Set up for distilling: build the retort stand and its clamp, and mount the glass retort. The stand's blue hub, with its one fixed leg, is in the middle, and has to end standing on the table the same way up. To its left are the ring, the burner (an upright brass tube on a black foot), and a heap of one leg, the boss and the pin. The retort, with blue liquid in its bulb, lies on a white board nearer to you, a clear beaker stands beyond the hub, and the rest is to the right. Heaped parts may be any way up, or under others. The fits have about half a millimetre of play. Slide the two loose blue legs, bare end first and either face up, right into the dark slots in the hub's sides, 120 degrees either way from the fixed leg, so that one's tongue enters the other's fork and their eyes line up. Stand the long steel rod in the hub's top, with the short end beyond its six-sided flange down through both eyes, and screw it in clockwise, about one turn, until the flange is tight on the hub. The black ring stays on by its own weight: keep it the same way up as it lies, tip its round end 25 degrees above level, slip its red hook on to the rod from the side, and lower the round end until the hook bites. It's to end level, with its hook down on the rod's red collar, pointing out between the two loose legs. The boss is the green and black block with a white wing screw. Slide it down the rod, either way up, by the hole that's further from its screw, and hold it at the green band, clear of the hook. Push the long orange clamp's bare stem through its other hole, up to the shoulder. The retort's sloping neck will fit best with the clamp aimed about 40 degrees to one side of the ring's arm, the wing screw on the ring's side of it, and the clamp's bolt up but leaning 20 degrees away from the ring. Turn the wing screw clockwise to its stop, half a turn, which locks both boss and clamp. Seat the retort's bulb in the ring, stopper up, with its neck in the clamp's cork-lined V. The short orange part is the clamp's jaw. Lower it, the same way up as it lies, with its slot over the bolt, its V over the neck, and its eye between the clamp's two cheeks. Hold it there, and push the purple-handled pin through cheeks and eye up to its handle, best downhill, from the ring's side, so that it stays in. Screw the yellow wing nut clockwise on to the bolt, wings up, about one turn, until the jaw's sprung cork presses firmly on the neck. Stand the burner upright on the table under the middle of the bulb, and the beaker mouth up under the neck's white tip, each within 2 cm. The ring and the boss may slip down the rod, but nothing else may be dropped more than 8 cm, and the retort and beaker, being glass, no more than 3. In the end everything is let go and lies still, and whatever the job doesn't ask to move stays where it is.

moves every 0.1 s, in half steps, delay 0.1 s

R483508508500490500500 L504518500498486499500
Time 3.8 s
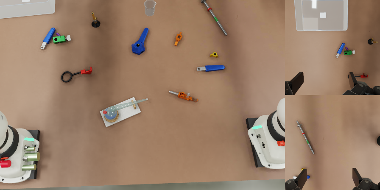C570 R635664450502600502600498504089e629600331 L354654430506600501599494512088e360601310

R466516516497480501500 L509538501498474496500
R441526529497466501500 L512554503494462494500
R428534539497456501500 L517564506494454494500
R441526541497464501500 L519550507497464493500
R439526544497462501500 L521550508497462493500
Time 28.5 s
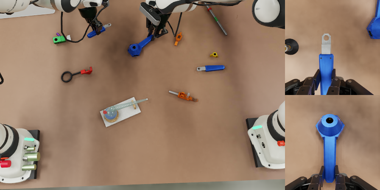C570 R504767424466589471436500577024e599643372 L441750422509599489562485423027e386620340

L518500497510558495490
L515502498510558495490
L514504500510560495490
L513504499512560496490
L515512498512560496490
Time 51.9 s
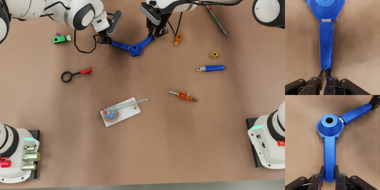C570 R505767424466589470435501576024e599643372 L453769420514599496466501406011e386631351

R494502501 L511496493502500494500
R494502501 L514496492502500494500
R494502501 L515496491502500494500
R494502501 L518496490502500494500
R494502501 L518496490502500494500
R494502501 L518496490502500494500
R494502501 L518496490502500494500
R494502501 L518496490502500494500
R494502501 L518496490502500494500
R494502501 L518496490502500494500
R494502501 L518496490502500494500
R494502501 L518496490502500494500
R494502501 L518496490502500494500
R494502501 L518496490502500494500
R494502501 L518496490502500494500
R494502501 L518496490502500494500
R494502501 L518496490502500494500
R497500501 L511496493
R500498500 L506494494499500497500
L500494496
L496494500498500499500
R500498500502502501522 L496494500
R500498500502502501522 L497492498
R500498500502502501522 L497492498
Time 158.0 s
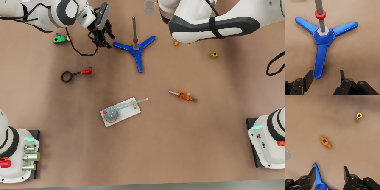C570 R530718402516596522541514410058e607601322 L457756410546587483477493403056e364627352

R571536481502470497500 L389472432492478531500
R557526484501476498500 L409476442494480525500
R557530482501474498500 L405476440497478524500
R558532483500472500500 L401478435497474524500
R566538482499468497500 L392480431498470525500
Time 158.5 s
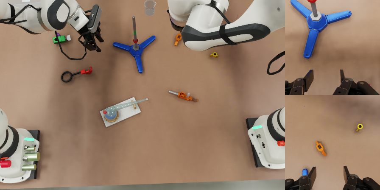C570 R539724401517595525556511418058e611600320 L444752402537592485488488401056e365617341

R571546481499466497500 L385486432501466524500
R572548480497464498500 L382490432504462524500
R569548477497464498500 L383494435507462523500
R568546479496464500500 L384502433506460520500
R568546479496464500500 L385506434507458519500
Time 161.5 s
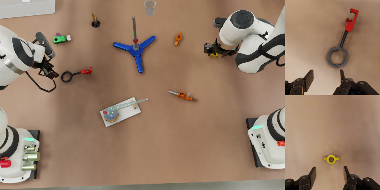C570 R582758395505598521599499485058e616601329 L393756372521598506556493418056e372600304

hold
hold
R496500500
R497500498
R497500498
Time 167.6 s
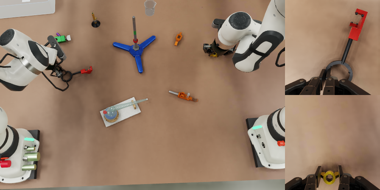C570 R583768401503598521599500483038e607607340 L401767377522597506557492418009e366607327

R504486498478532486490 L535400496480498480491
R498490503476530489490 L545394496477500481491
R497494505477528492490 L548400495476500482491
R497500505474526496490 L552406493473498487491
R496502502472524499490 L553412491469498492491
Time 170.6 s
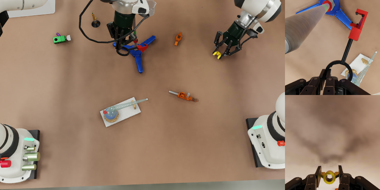C570 R586767397452576455566497425038e627618360 L470722383476591466582500443009e392623340

R468504513499504513490 L483494534512490522491
R470502514499504513490 L471492538510492518491
R471500515499504513490 L466490538509494515491
R471500515499504513490 L469490535509496515491
R478502512498504511490 L471490527508498514491
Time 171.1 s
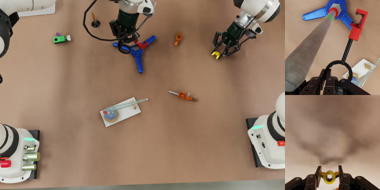C570 R584767398450574455566499425038e627619362 L472723386471590468584509447009e396627341

R486504508498502506490 L475488520508498514491
R493504503 L476490516508498514491
L477490514508498514491
L477490514508498514491
R501496498 L477490514508498514491
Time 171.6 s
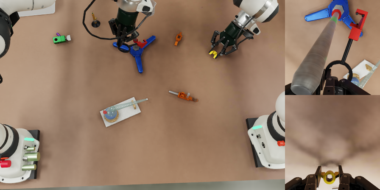C570 R582768399447572455565501424038e628621364 L471723387470590469585510447009e397627342

R501496498 L484490511507498511491
R501496498 L493494507505498508491
R501496498 L498496503
R501496498
R501496498
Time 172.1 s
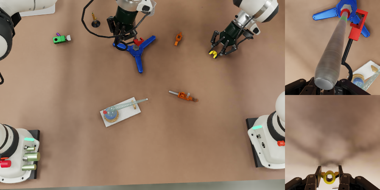C570 R582768399447572455565501424038e628621364 L468722389465589471584516448009e398627341

R501496498
R501496498
R501496498
R501496498
R502498497
R502498497
R502500494
R502500494
R502500494
R502500497
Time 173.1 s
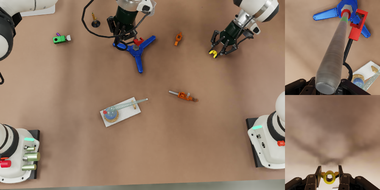C570 R582768399447572455565501424038e628621363 L468722389465589471584516449009e398628341

hold
hold
hold
R502502501500500500520 L497500501
R502502501500500500520 L494500501
R502502501500500500520 L492500505499502497491
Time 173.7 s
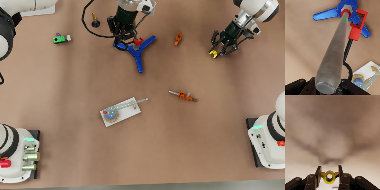C570 R582767399447572455565501424041e628620363 L468722389465589471584516449009e398628341

R502502501500500500512 L490500505
L489500507
L487500509
L487500509
L487500509
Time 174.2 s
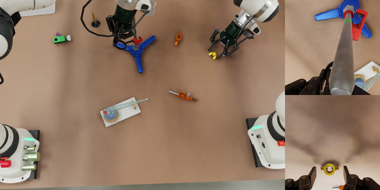C570 R582768399447572455565501424058e628620363 L467722390466589471585516449009e397628342

R505484503 L486500510
R511464509 L486500510
R511464509 L489500507
R509460508504490498500 L489500510
R508462503506478494500 L489500510
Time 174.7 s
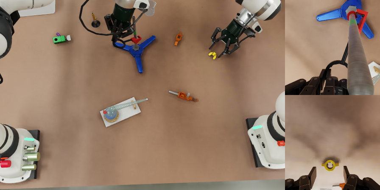C570 R582765400446572456565501424058e628619362 L466722392466589470585516449009e397628342

R507474500511464490500 L485500512
R506482499514456490500 L484500514
R503490502515452491500 L487500513
R502494504515448491500 L489500510
R504496505516446494500 L493500507
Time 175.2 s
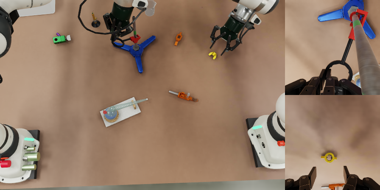C570 R583761399461578451580502440058e625616358 L465722393466589470585515449009e396628343

R506496506516444494500 L494500506
R506496509515444495500 L494500506
R506494509515442495500 L494500506
R506494509514442497500 L494500506
R505494508514442497500 L495500504
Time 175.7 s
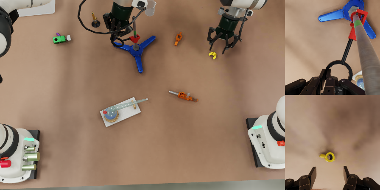C570 R584760399480584449594502466058e620615357 L464722393466589470584515449009e396628343

R505494508511442498500
R502494508511442498500
R502494508510442499500
R501494510508442498500
R502494511508440498500 L499502497
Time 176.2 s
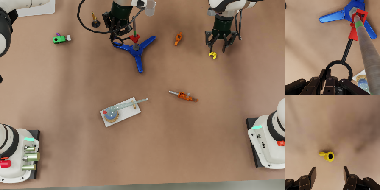C570 R585760399501588453600500503058e616614355 L464721394466590471584515448009e396627342

R502494511508440498500
R501494510507440500500
R500494512507440500500
R501494510507440500500
R501494510506440499500
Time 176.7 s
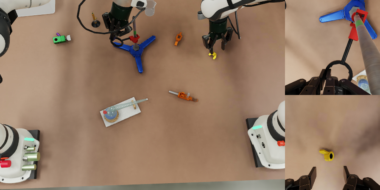C570 R585759400518590460593497537058e612614353 L464722394466590471584515448009e396627342

R500496507506440499500
R501496506504440500500
R500496504504440500500
R500498504504440500500
R500498504504438500500
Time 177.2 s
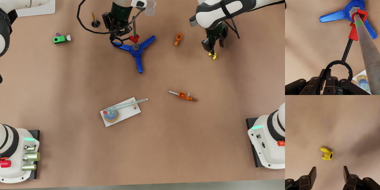C570 R585758401533590471575494566058e610613350 L464722394466590471584515448009e396627342

R498498506503438502500
R497496505502438501500
R497496505502438501500
R497496505502438501500
R495496504500438500500
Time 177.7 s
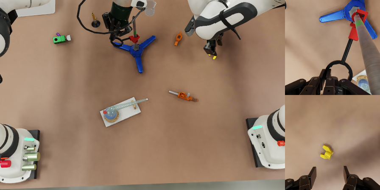C570 R585757401542589483551492586058e608611348 L464722394466590471584515448009e396627342

R495496504500438500500
R495494504500438500500
R494494506498438499500
R493494503498438499500
R492494505496440500500
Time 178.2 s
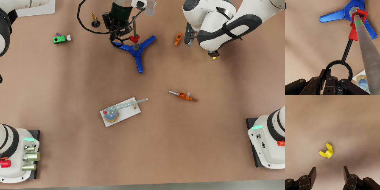C570 R585757401548588500515492599058e607609344 L464722394466590471584515448009e396627342

R491494504496438500500
R491494504497438498500
R491494504497438498500
R490494501495438497500
R488494500495438497500
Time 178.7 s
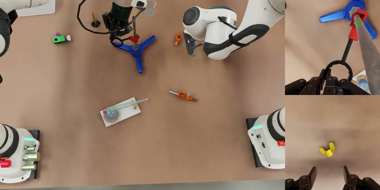C570 R585756402548586515480494598058e608607340 L464722394466590471584515448009e396627342

R488492500493438496500
R488492500493438496500
R488492500493438496500
R486492500494438494500
R487492499495456497500
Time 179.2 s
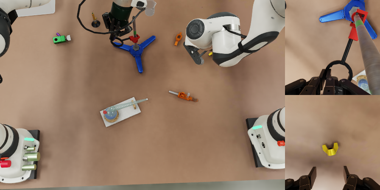C570 R584756402545585529448499585058e609605337 L464722394466590471584515448009e396627342

R487494499496472500500
R486496500496482502500
R485496502498486503500
R485498502498488503500
R486498503498490503500
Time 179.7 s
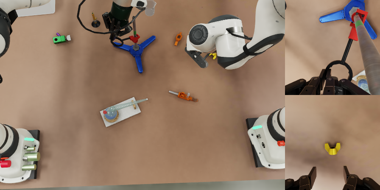C570 R584755401543584533438501578058e610604335 L464722394466590472584515448009e396627342

R489498502499492502500
R494500501
hold
hold
hold
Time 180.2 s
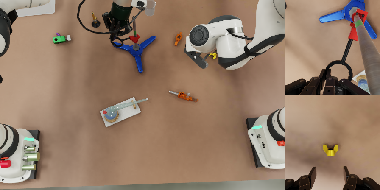C570 R583755402541585534434501575058e610604334 L464722394466590472584515448009e396627342

hold
hold
hold
hold
R495510497 L494512494510500492491
R492520495 L490522489518500483491
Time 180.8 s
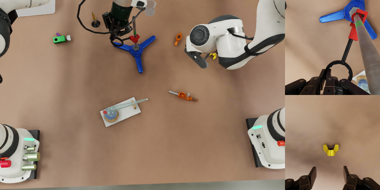C570 R583755402541585534434501575058e610604335 L464722394466590472584515448009e395626341

R488528492 L483530482524500477491
R485538490498504499500 L479532482524498473491
R481546488 L478530479527498469491
R478550491 L480532480527498469491
R479548499 L481532481525498471491
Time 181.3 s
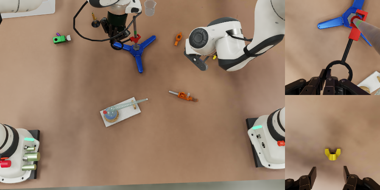C570 R582758400541585534434502575058e609605336 L463728393477596483585511449009e389618335

R484544506 L483532482524498473491
R488542511 L486532484521498475491
R491540514 L488532485518498476491
R492534512 L491524487513498483491
R494534513 L493522489510498485491
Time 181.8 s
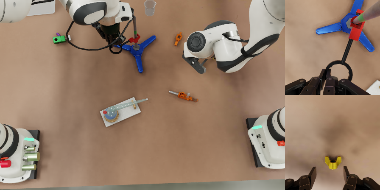C570 R581762399541585534434502575058e607607340 L461733392490599495587506450009e384610327

R494534513 L495520490509498486491
R494532513 L495518490508498488491
R494532513 L495520490508498488491
R492532512 L495522490508498488491
R492528512 L496524491509498486491
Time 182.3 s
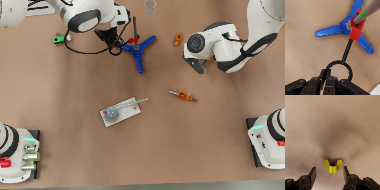C570 R582765399541585534434503575058e606609342 L461735391495600500587504450009e382609324

R491524511 L496524491510498485491
R491520511 L496520491508498488491
R492518509 L498514492505498492491
R492518509 L498510492503498495491
R492518509 L500508493
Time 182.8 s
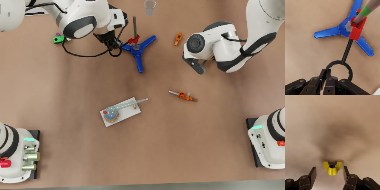C570 R582766400541585533434503575058e605610344 L460737391501600504587501450009e381608323

R493516507 L499508494
R494514506 L499506494
R496508502 L499504494
L498504496
L498502496
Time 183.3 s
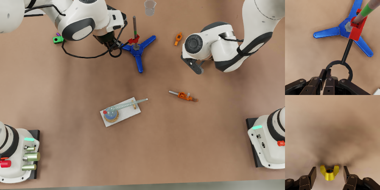C570 R581769401541585533435502576058e604612346 L460738390503600505587500451009e381607322

R502494501 L498502496
R503494499
R503494499
R503494499
R503494499
R503494499
R503494499
R503494499
R503494499
R503494499498498499460 L499502497499500502518
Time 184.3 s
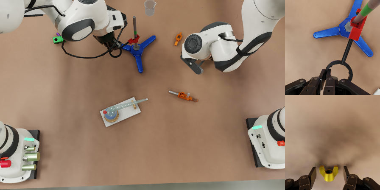C570 R581769401541585533435502576058e604612346 L460738390503600505587500451009e380607322

R503496499498498499460 L499502497499500502518
R504496498498498499460 L499502497499500502517
R505498496498500499460 L501498503500500500507
R505498496498500499463 L502494508
R505500496498500499463 L502494508
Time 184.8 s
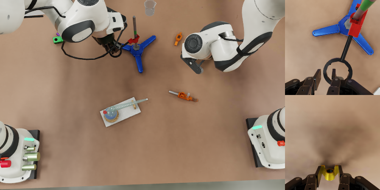C570 R581768401541585533435502576037e604612346 L460739389502600505587500451027e381607322

R504500498498500499463 L502494508
L502494508
L502494508
L500496507
L500498504
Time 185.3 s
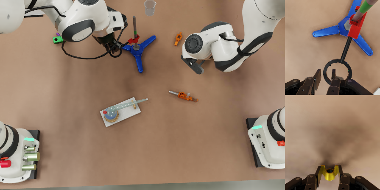C570 R581768401541585533434502576037e604612345 L460738389503600505587500451026e381607322

hold
hold
hold
hold
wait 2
L499480497
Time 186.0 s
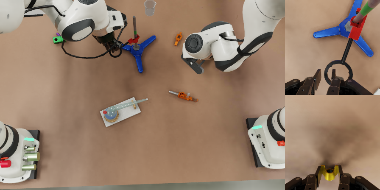C570 R581768401542585533435502576037e604612346 L460738390503600505587500451026e380607322

L498460496
L490454501498488499530
L483452501498476499530
L472466503498464499526
L465482506498454499517
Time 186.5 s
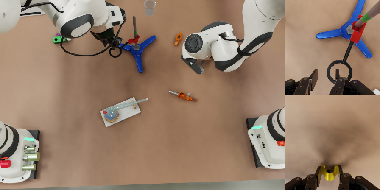C570 R581768401542585533435503576037e604612346 L459733392503600506590500457044e380606320

L458498511498448496508
L450508511498444496500
L444516514499444497500
L440520516499444497500
L440522519502444497500
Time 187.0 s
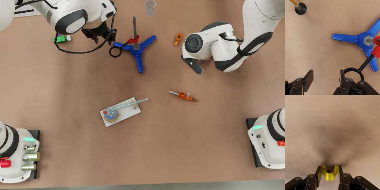C570 R581768401542585533435503576037e604612346 L452733396502600506599499486056e378605318

L442524520503444495500
L448524522506444494500
L451524521506444494500
L453524522508444495500
L456524522508446495500
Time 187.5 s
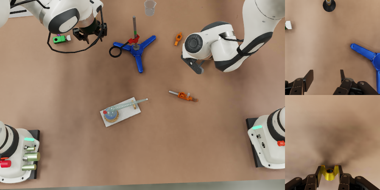C570 R581768401542585533435503576037e604612346 L442737401500600506598498521056e377605319

L457526523508446495500
L460528522508446495500
L460530522509446496500
L462532523509446496500
L464532522509446496500
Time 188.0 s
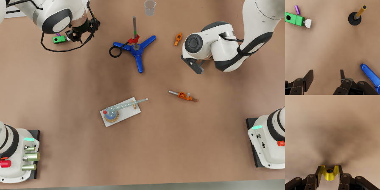C570 R581768401542585533435503576037e604612346 L433740405499600509586497550056e376605320

L464534522509446496500
L464534522509448496500
L464534522510448495500
L464532522510448495500
L463532524510446495500
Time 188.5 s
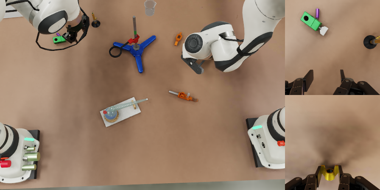C570 R581768401542585533435503576037e604612346 L423745411495599512562494578056e376607323

L463532524512446496500
L465532525513448494500
L466532523513448494500
L466534523513448494500
L465534525515448495500
